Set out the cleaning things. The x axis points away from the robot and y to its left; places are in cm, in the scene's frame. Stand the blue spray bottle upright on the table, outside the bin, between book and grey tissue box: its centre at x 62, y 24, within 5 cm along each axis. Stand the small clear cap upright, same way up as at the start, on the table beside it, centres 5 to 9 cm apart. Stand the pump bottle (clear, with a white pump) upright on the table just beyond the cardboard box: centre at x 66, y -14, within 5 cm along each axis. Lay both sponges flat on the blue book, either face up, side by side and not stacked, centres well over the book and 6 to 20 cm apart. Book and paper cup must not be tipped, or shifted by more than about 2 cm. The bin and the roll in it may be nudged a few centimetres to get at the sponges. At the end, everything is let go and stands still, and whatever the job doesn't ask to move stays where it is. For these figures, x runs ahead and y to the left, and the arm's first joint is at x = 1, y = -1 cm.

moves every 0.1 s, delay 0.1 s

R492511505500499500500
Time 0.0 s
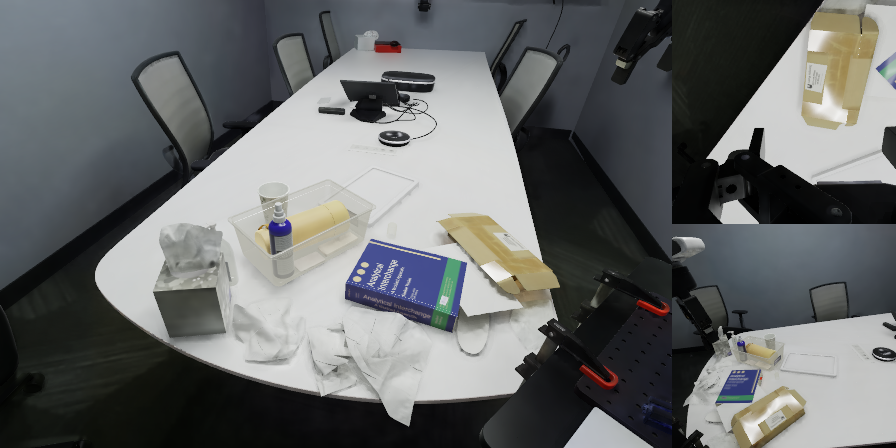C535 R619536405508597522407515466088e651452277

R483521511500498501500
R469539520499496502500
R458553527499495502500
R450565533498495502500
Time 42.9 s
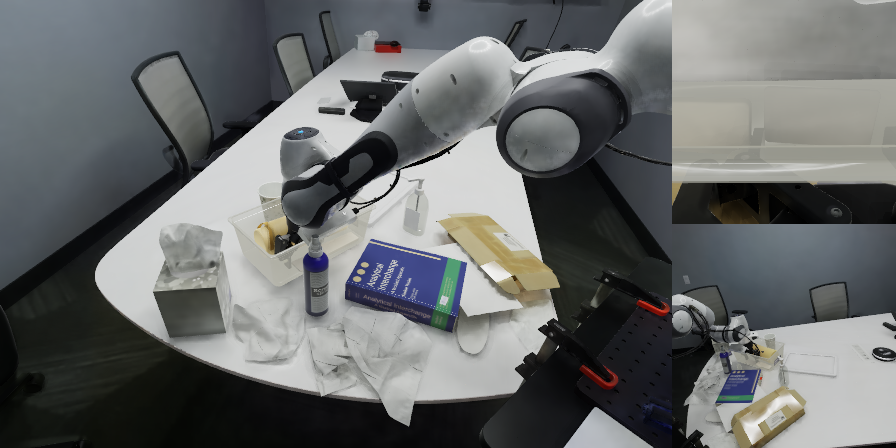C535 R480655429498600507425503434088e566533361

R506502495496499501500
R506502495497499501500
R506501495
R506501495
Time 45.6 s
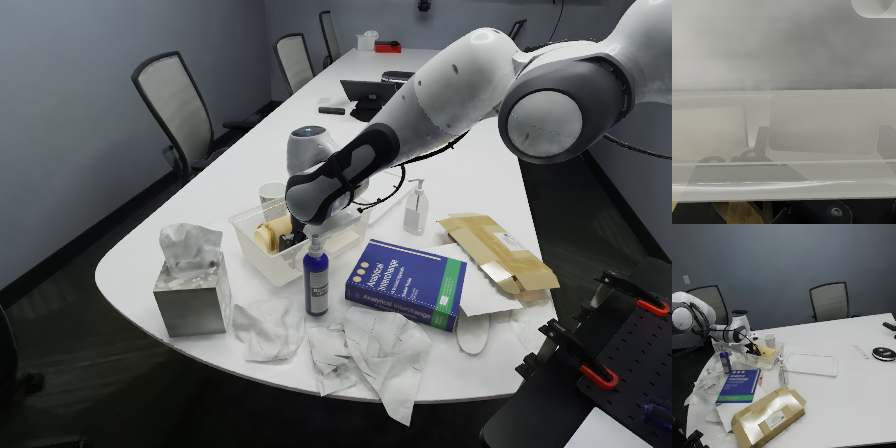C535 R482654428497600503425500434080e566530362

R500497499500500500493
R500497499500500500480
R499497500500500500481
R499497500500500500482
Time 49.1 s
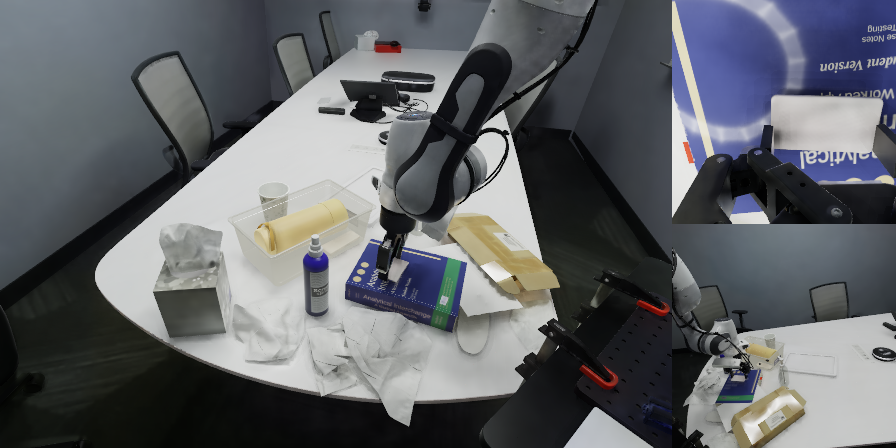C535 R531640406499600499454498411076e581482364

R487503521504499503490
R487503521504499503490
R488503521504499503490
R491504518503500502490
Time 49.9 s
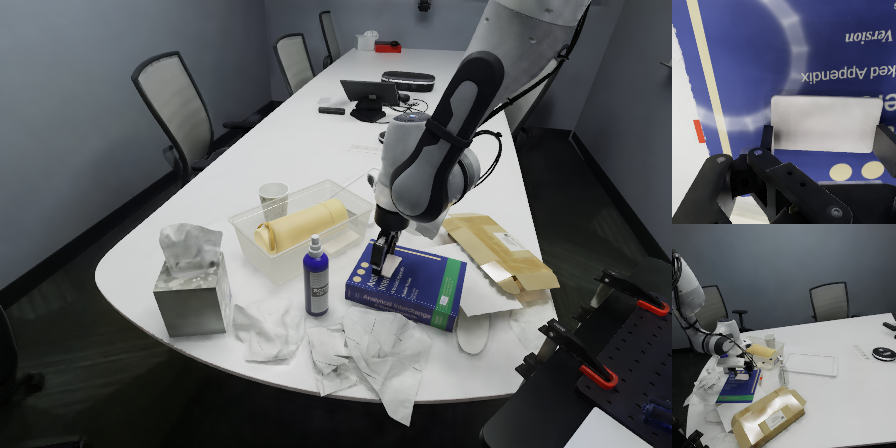C535 R528642412496600502455500411076e580485366

hold
R501498498
R501498498
R501498498
R501498498
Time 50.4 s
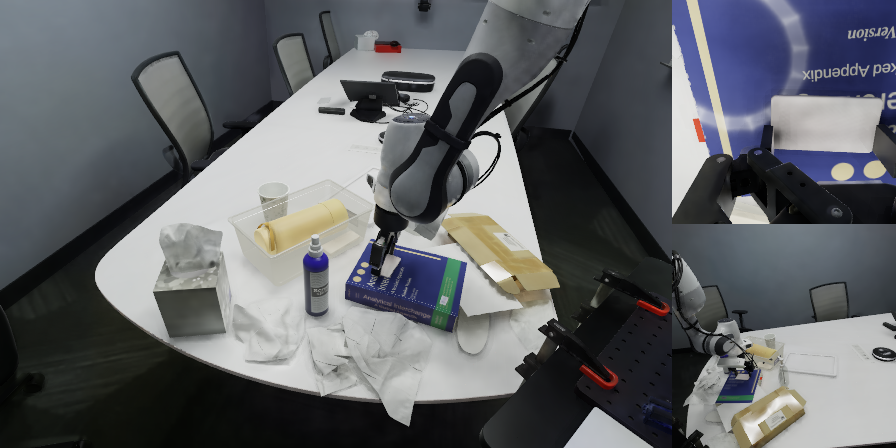C535 R527642412496600502455500411076e580485366

R501498498
R501498498
R501498498
R501498498500500500514
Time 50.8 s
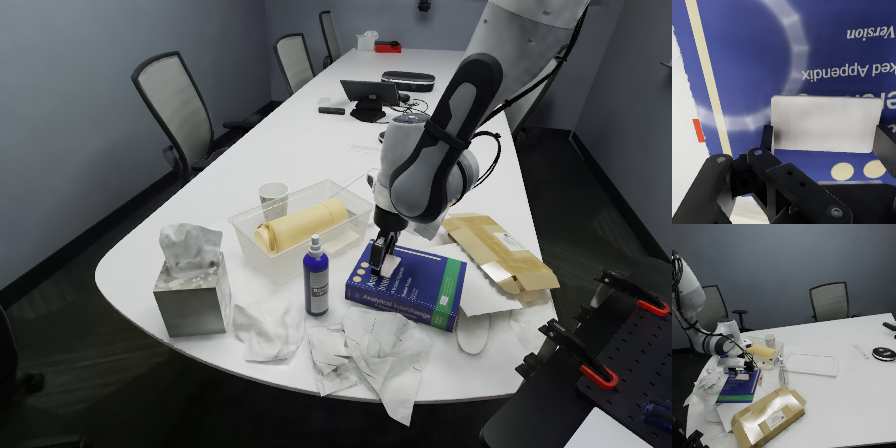C535 R527642412496600502455500411076e580485366

R502498499500500500513
R502498499500500500513
R502498499500500500505
R502498499
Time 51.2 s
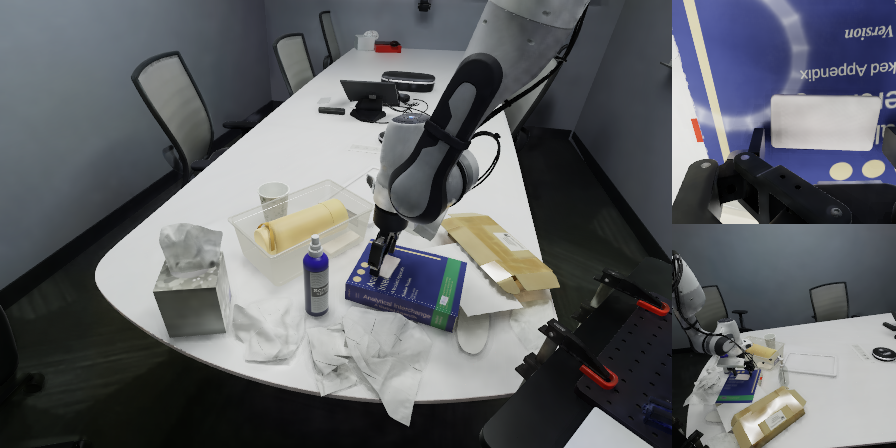C535 R527642412496600502455500411089e580485366

R502498499
R502498500
hold
hold
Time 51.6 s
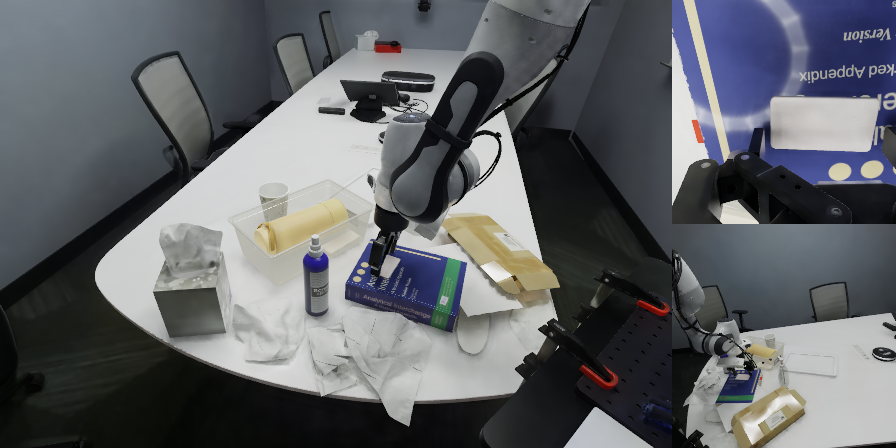C535 R528641411496600502455500411088e580485366

hold
hold
R498486501
R497471502
R493447505
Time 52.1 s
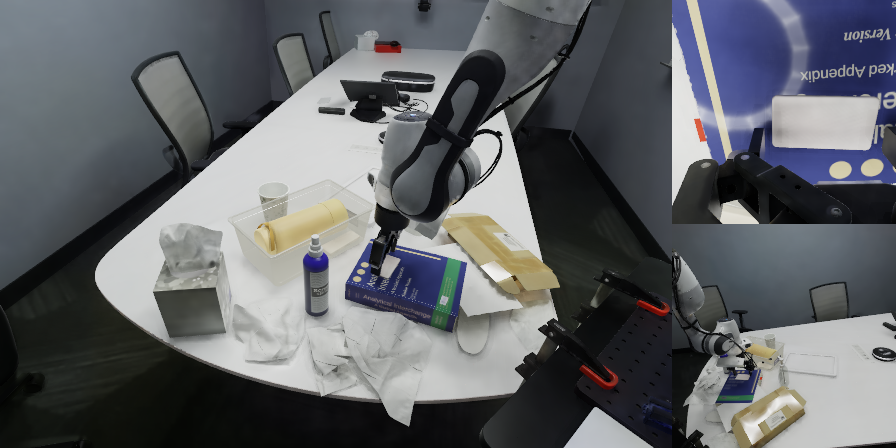C535 R527640412495600502454500411088e581483365

R492428506
R480425515500505496491
R470429522502510494491
R454449535504516491481
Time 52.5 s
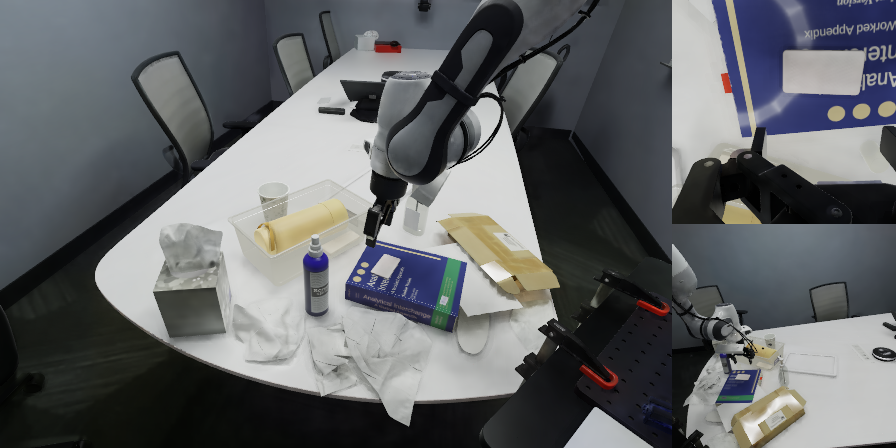C535 R523622417495600504452502412083e584474361

R441469546506521489488
R435493552507523488477
R433511557508525487487
R443536550507519489485
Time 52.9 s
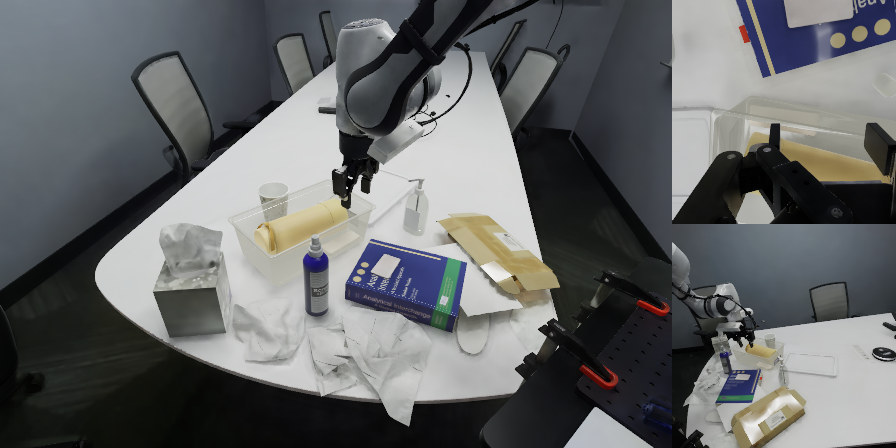C535 R509606427505599510435511425062e579475355

R452553542505512491495
R466567530503506494500
R477573521502503496500
R485568513501501497500
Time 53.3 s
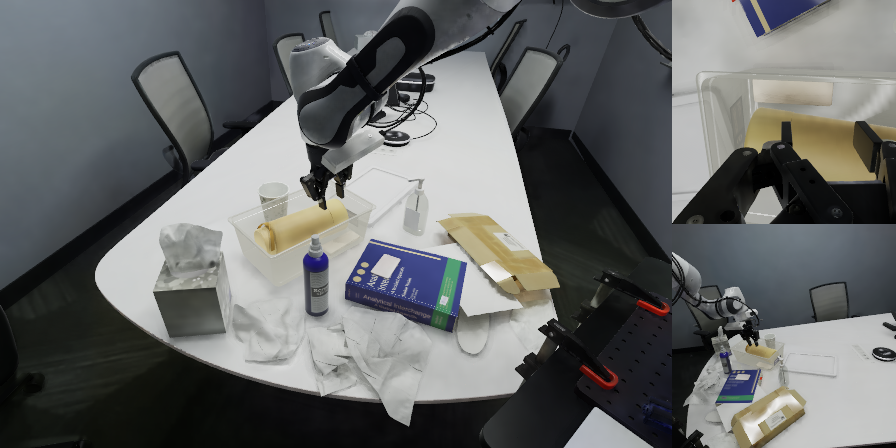C535 R497617437513598513427519434051e569495358

R489561509
R490541508
R491524508
R492512506
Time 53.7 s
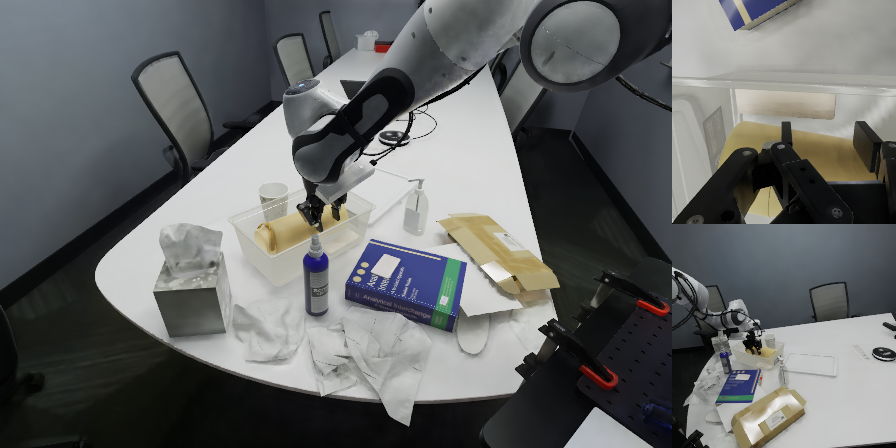C535 R496633438515598514427521435051e566509361

R494507505
R497506503
R497506502
R495503502
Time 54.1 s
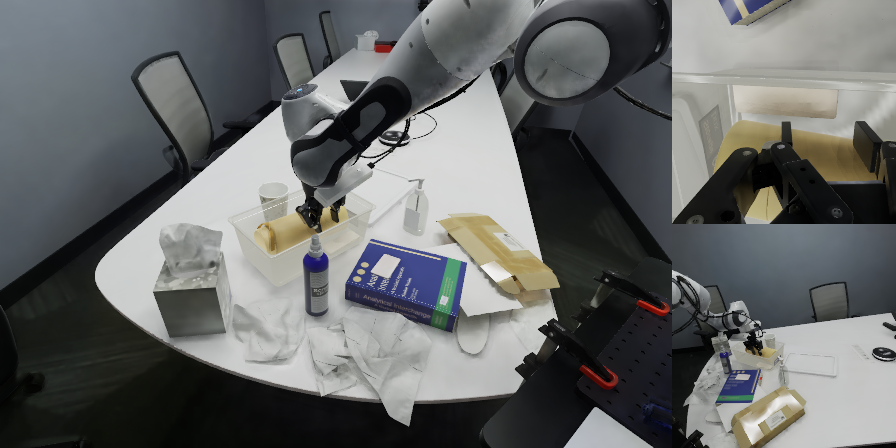C535 R496635439516598514427521435051e565513361

R494499501
R494497500
R496497499
R498498499
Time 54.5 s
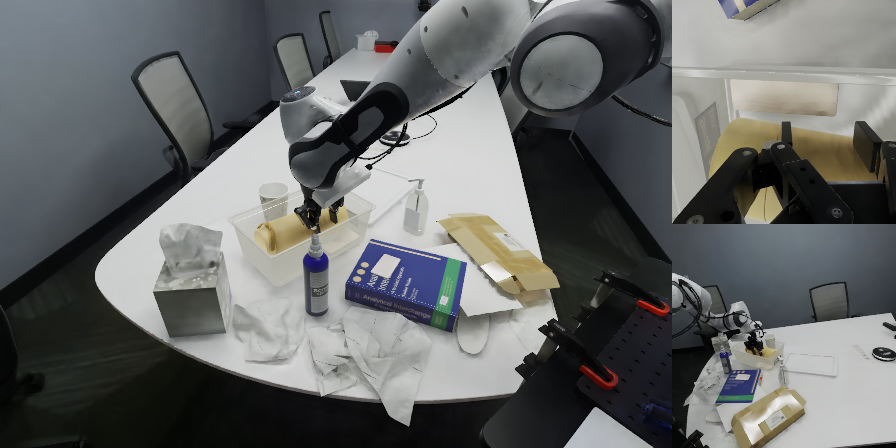C535 R494635440516598514427521435051e565515362

hold
hold
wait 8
R503511500
R505521502
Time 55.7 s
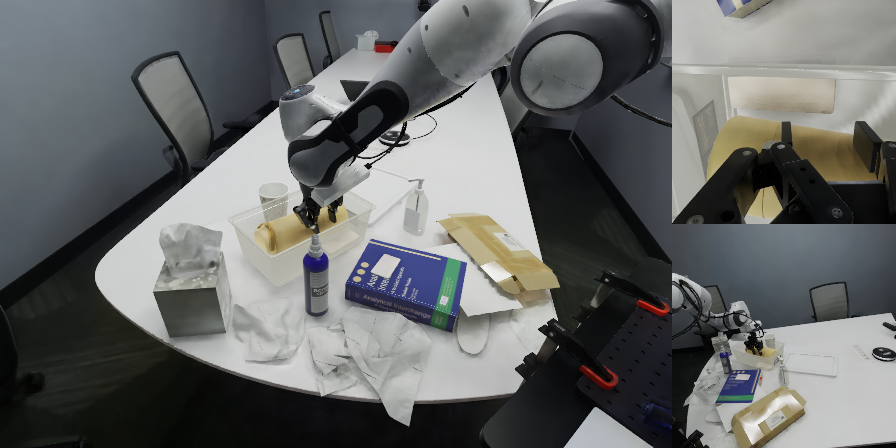C535 R494635440516598514427521435051e566516362

R506529503
R504530505500501500500
R499526507
R496520508
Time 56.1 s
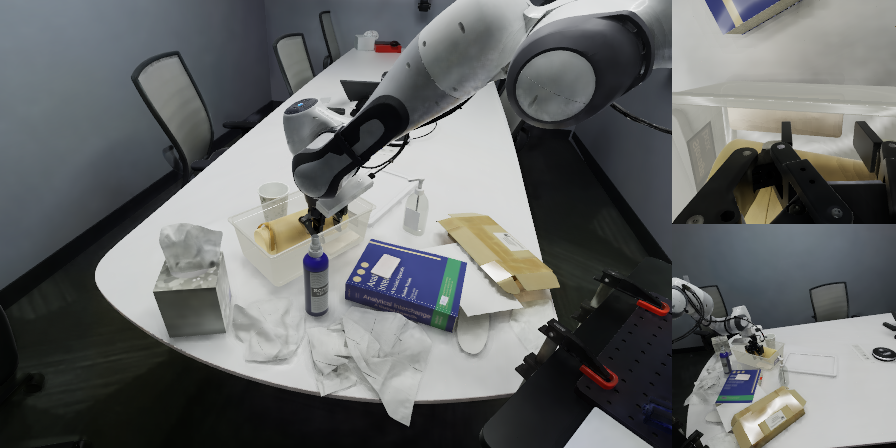C535 R498642439518598512427522435051e566519362

R494516507
R493510506501500503500
R493509505501500503500
R493509505501500503500
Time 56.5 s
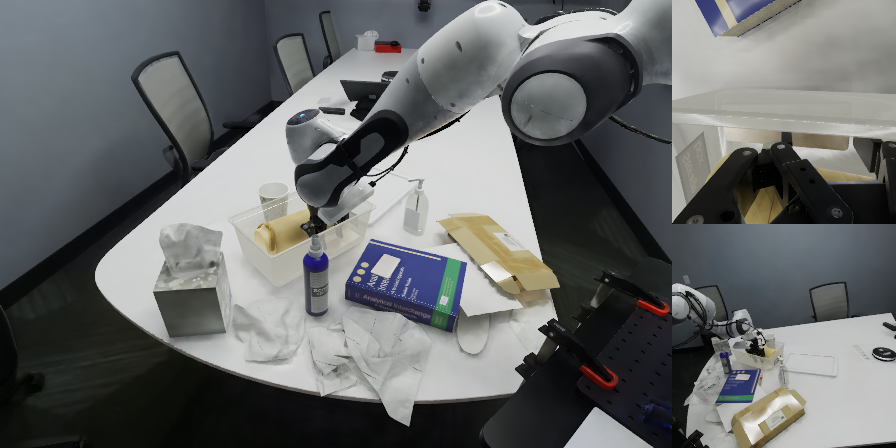C535 R498647439518598512427522435051e566524363

R494508505502500503500
R494510505502500503500
R494510504502500503500
R494510505502500502500
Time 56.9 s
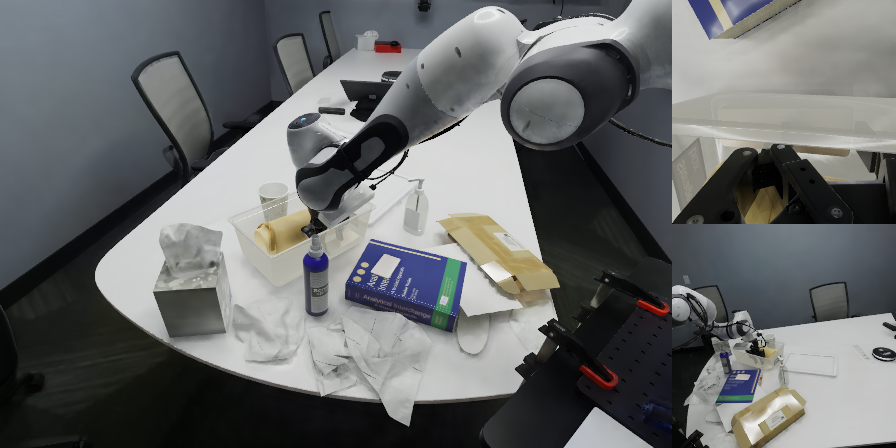C535 R499649439518598512427521435051e566525363

R494508505502500502500
R493505506502500503500
R493503506502500503500
R493501506502500503500
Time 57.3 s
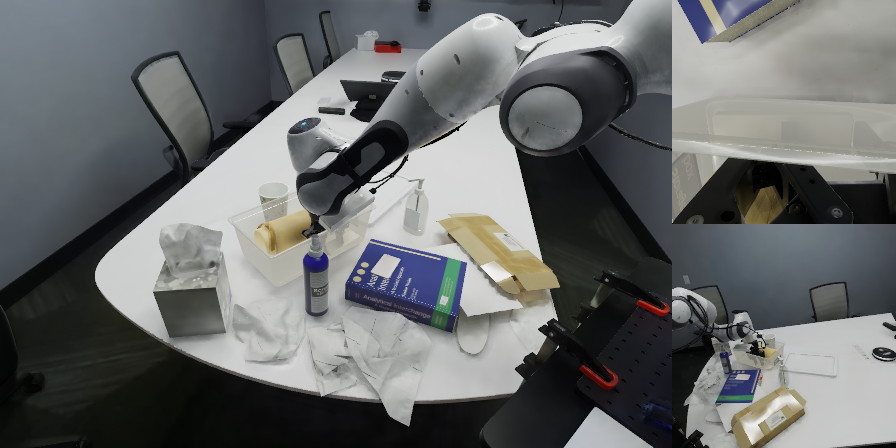C535 R499651439518598512427521435051e566527363

R493501506502500503500
R493501506
R495502505
R497502503
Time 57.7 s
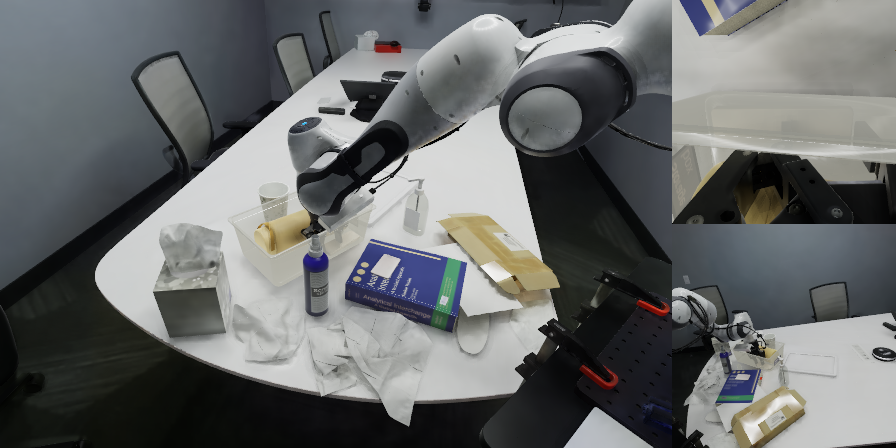C535 R498651440517598513427521435051e566527363

R498502501
hold
hold
hold
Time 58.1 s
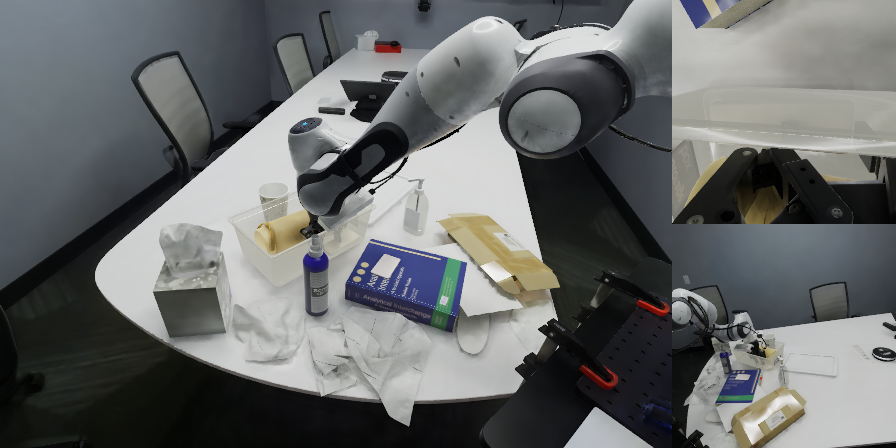C535 R497651441516598513426521436051e567528364

hold
R503500502
R506500505
R509499507
R512499509
R514498509
R515498508
R512498505
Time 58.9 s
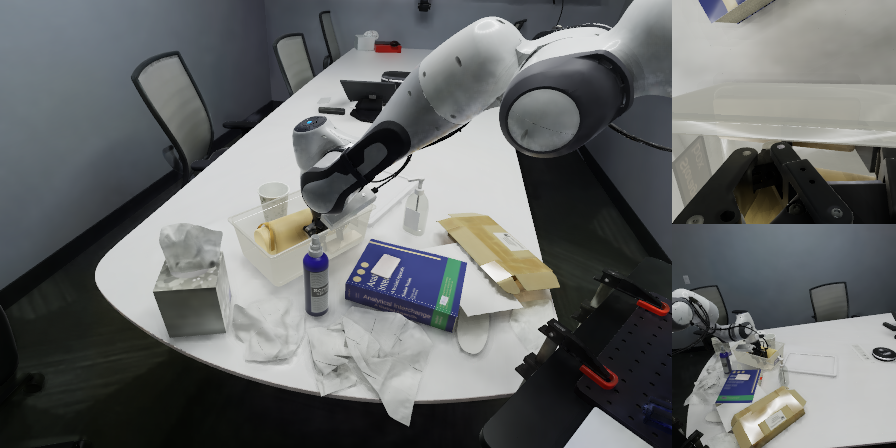C535 R499651443515598514425520437051e567528365

R510498502499498498500
R509494499499497498500
R508491499499497498500
R509487499499497498500
R509484500499497498500
R510480500499497498500
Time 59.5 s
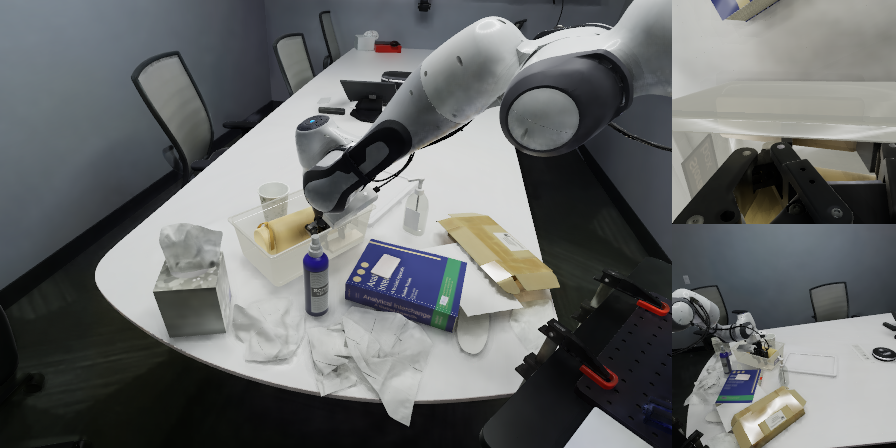C535 R500651445515598514425520437051e568528365

R511478500499497498500
R512476500498498498500
R514474500498498498500
R516473501498498497500
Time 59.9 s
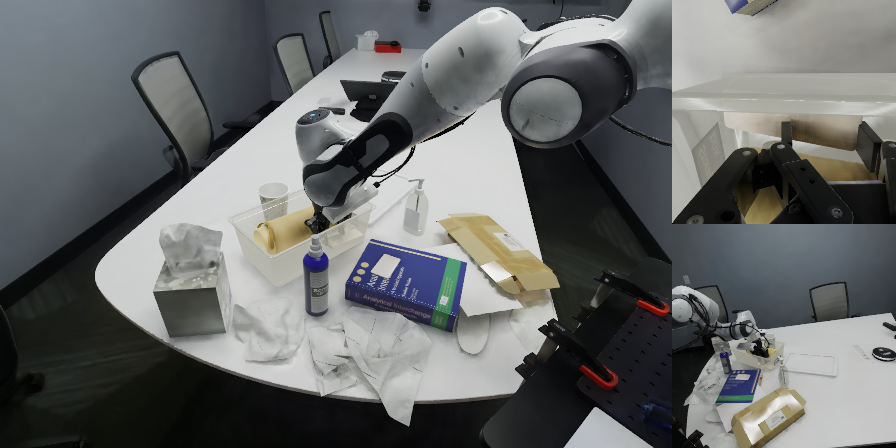C535 R499647446514598514425520437051e568525365

R518471501498497497500
R520471502498497497500
R522470502498497497500
R523471503498498497500
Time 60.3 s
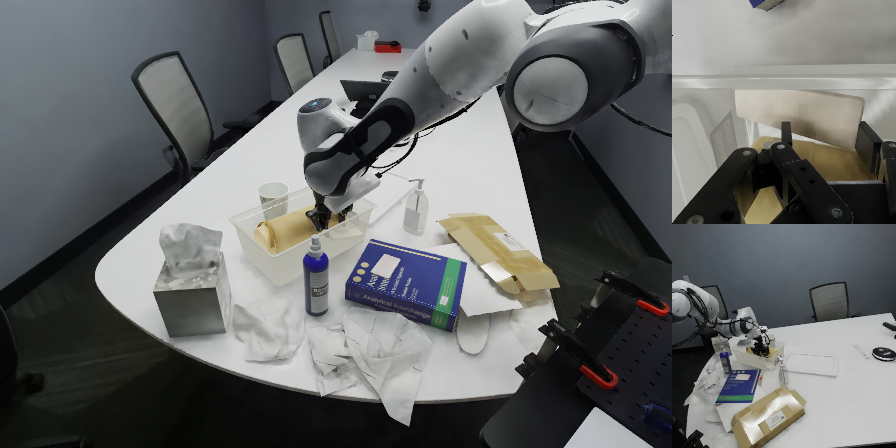C535 R500642447514598514425520437051e568520366

R525472504498498497500
R526474504498498497500
R527476505498497497500
R528478506499497497500
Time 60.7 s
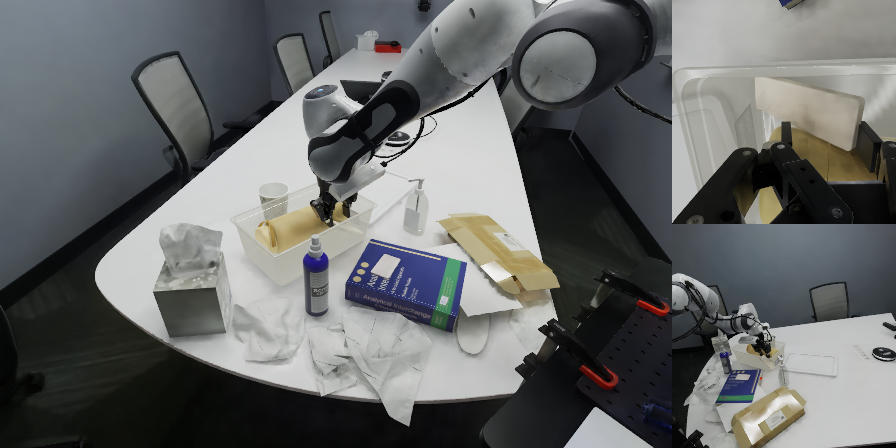C535 R503637450514598514424519437051e569515367

R528480506499497497500
R523483502499497497500
R518486498499497497500
R513489495499497497500
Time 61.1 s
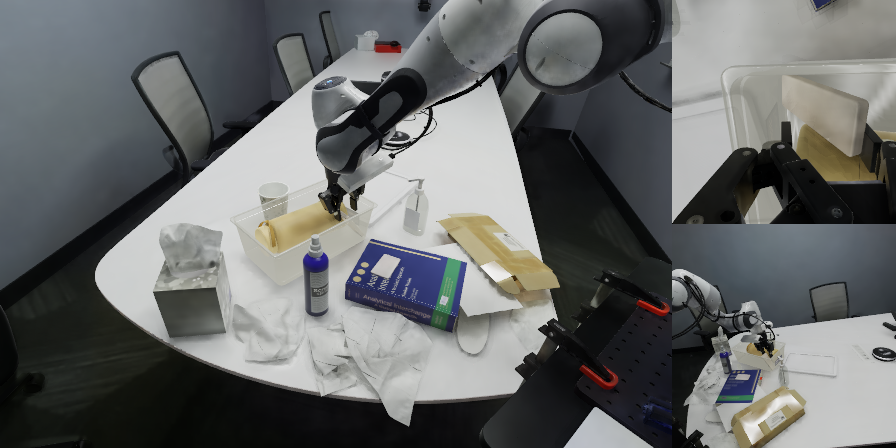C535 R508634453514598513424519437051e571512368

R511490494499497497500
R511490494499497497500
R511490494499497498500
R510492493499498498500
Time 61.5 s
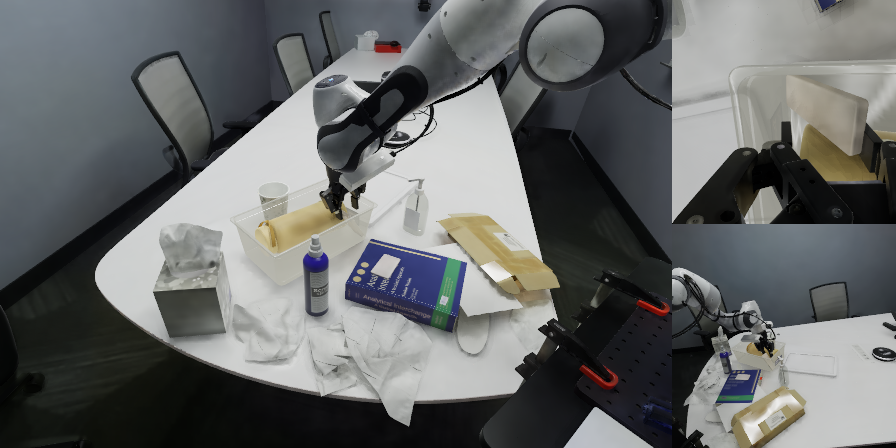C535 R508633454514598514425520437051e571511368

R510496493
R509501493
R507504495
R504505498
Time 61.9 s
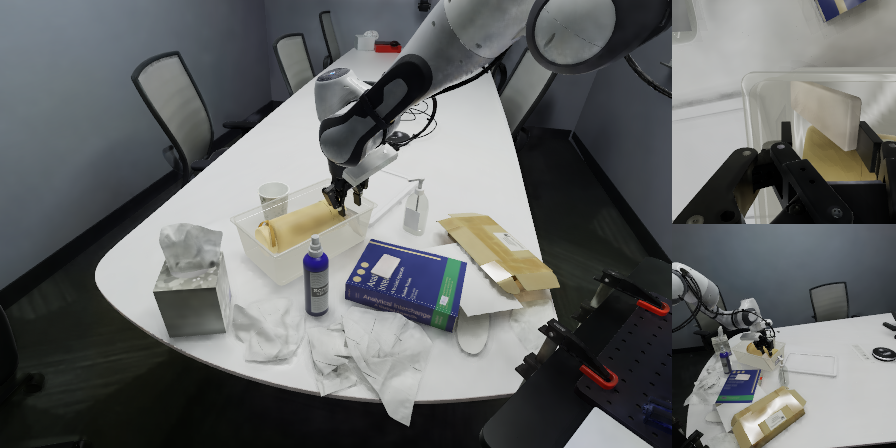C535 R510630452515598513426520435051e572507368

R501504501
R499502502
R498500503
R498500502
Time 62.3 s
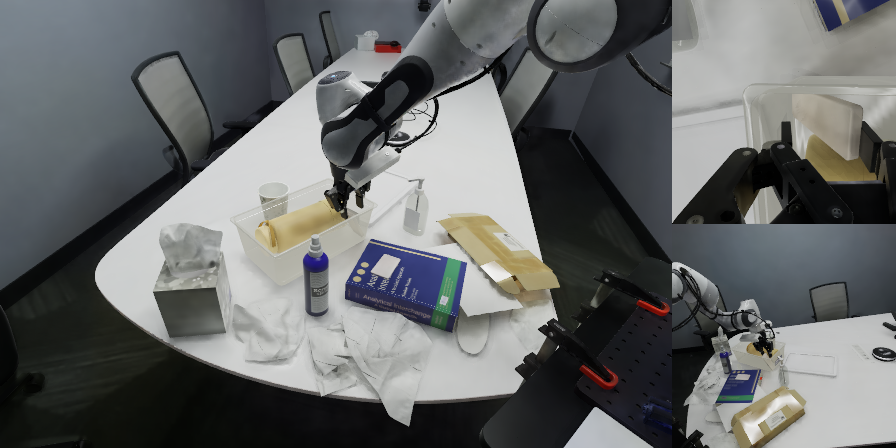C535 R511631452516598513427520435051e572506367

R498500502
R498501502
R498501501
R498501501
R498501501
R498501502
R498501502
R498501501
R499502501
R499502501
R500502501
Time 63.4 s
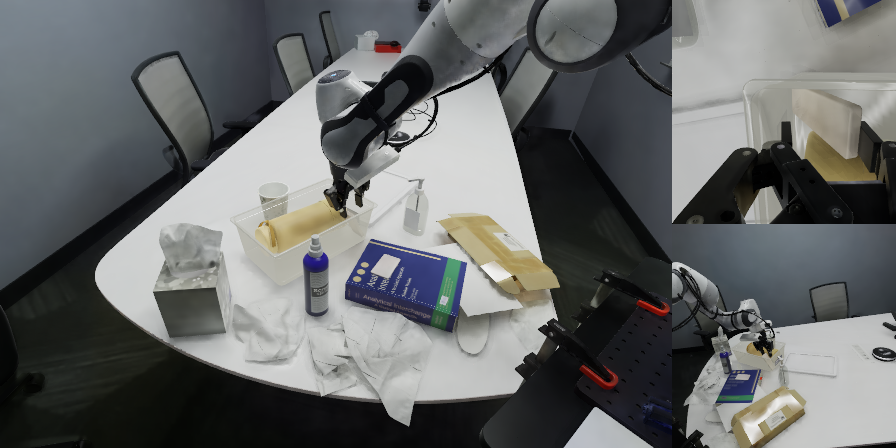C535 R511631452516598513427520435051e572506367

hold
hold
hold
hold
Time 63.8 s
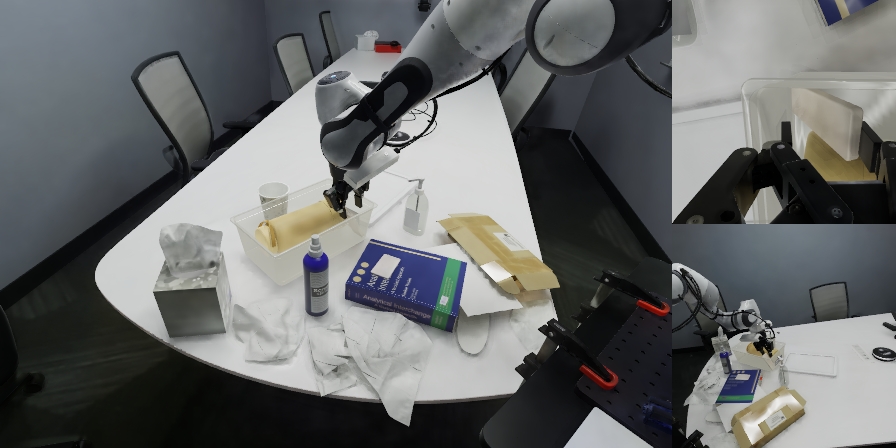C535 R511631452516598513427521435051e571507368

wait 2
R500500498502500497493
R499500497505500494493
R498501495509500489483
R496501493512500485488
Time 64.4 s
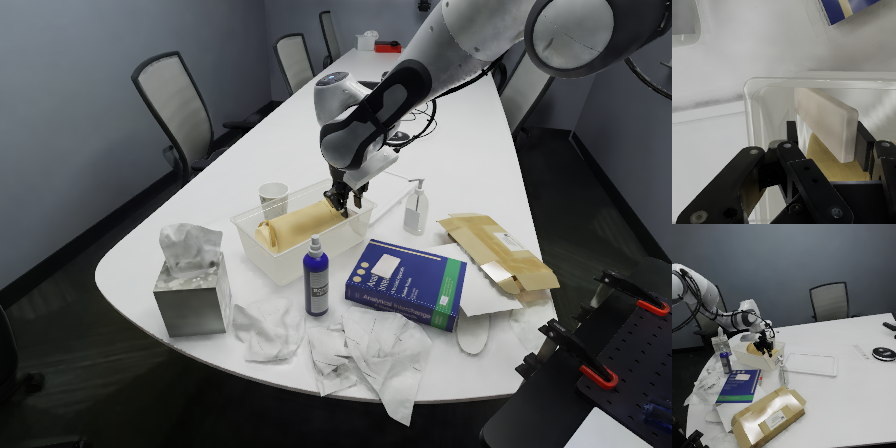C535 R511631452518597515427524436043e570508366

R494502493514500484479
R493502494515500483488
R495502497514500486483
R497501500512500488492
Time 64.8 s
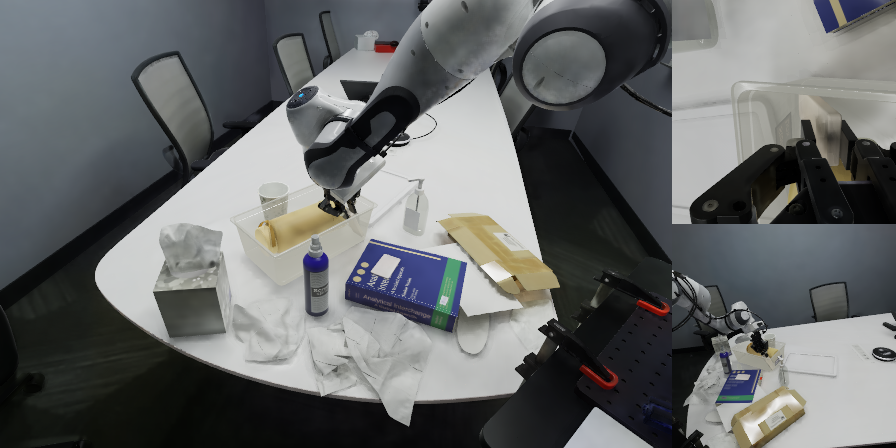C535 R509631449533591527433542439021e565512360

R499501504508501492480
R501500506505501496486
R502499507503501498488
R503498506
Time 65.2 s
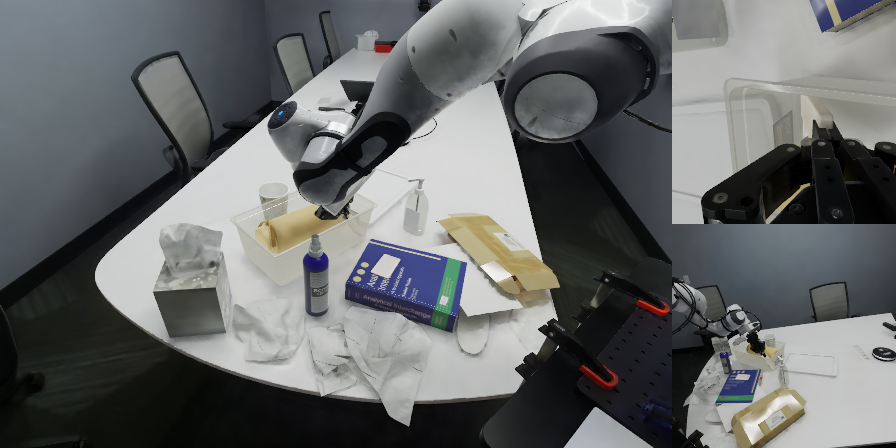C535 R508632448539586533436551443004e562517356

R503498504
R503499503
R503499502
R503500502
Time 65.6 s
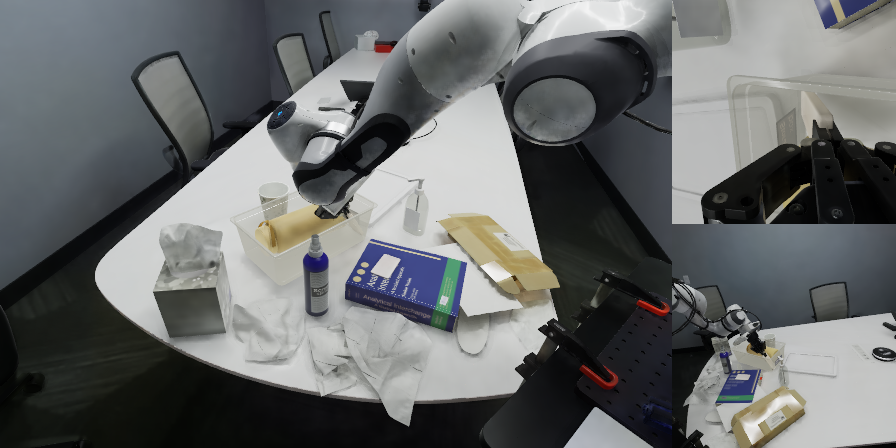C535 R508632449540585534436552444004e562518357

R503500502
R502500501
R500485499
R499471498
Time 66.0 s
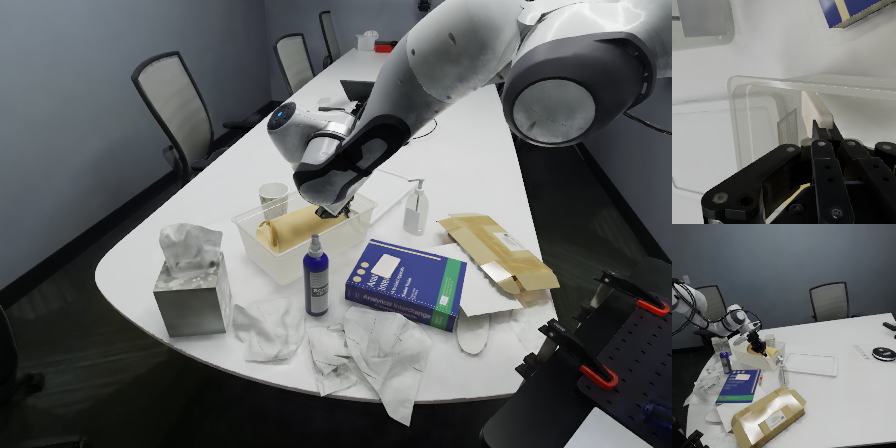C535 R509632450540585535436553444005e562518357

R496446495
R495425492
R502413480499498499496
R510410468498497499496
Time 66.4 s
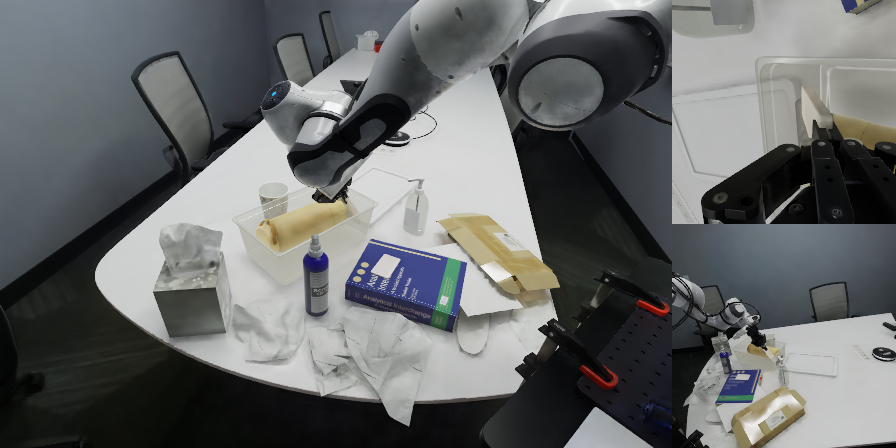C535 R506618452540584537436555446005e562511355

R529436447500492496496
R532464447499492496496
R546487433501488495496
R556502425502485495496
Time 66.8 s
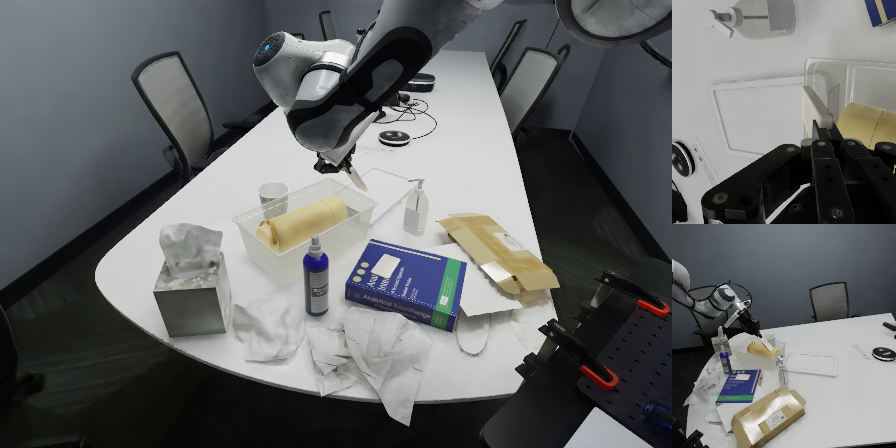C535 R509598446542580543441560446004e563492347

R565508416504483495496
R571509408503483496496
R572508403502483496496
R570512406502483497496
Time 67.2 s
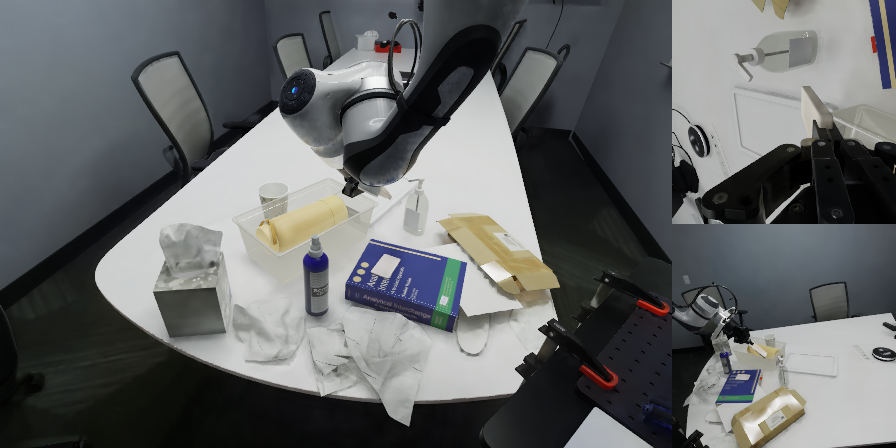C535 R524599430542570558457571445004e566478332

R567517410501483497496
R558529423498488499496e520472470
R550539435495493501496e510487481
R537546451493497502496
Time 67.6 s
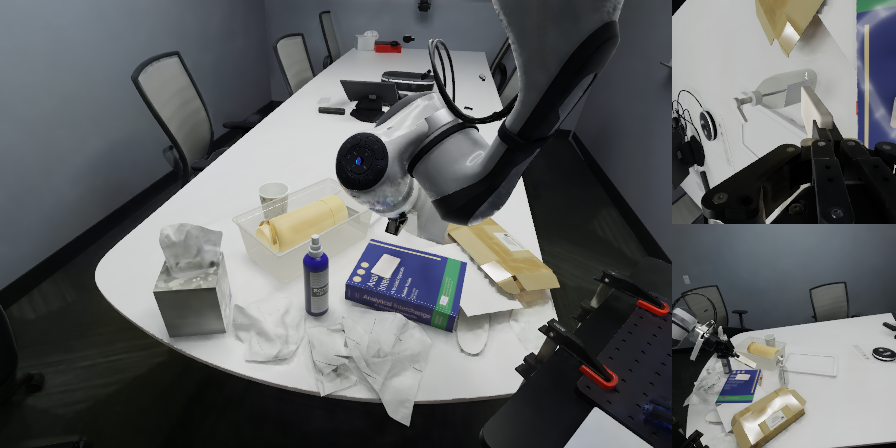C535 R540604411537562569470578445004e570469319

R528549464493499502496
R519544472494499502496
R513540477495499502496
R509535479495499501496
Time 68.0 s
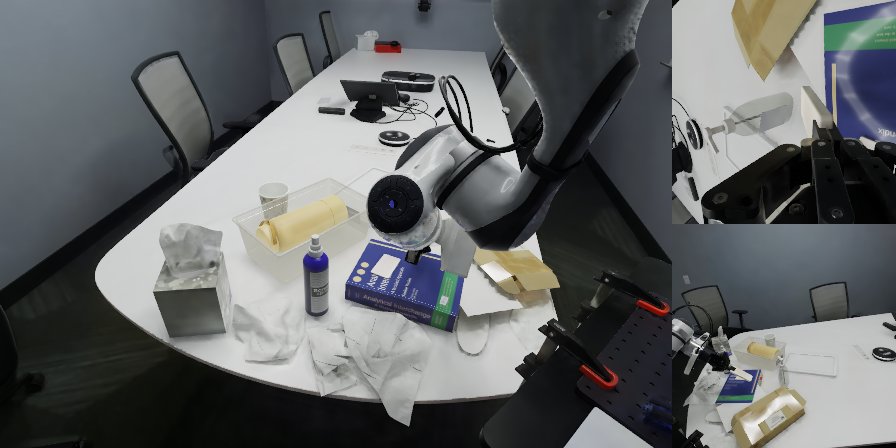C535 R547614404535564568470577444004e567472317

R506531481495499501496
R502524483495499502496
R501518484495499502496
R501514485495499502496
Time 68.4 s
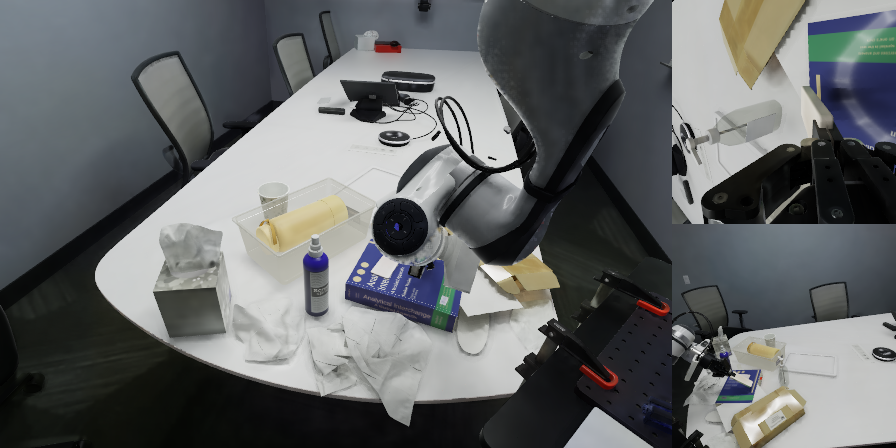C535 R549620403535563569471577444004e564477316

R501511484495499502496
R501510484495500502496
R502510484495500502496
R504509486495500501496
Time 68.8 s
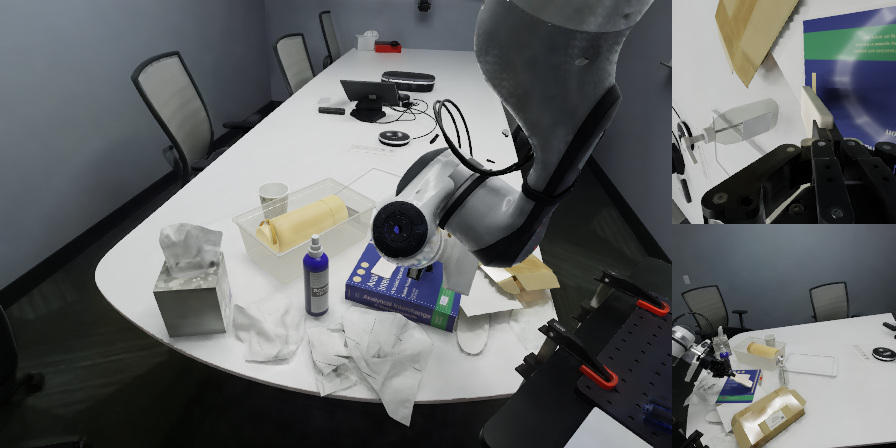C535 R548621402534564568471577443004e564477316

R505506489496500501496
R506503493
R504500497
R502498498
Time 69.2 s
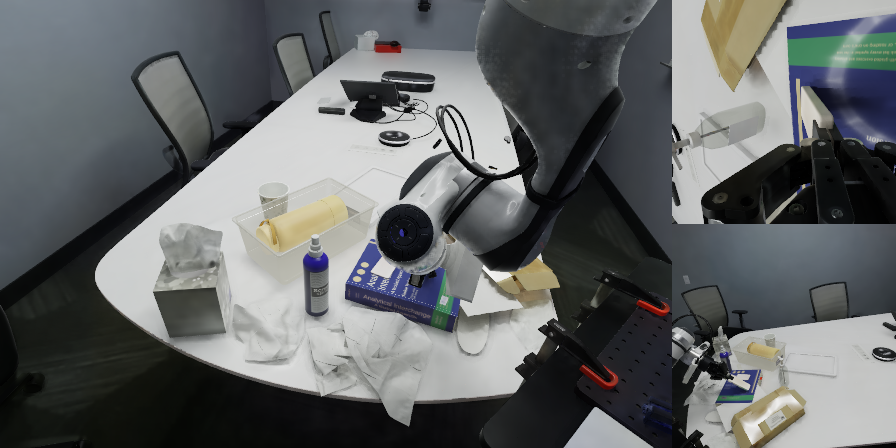C535 R549624399534567566470574440004e564478316

R500497499
R499497499
R499497499
R500497499
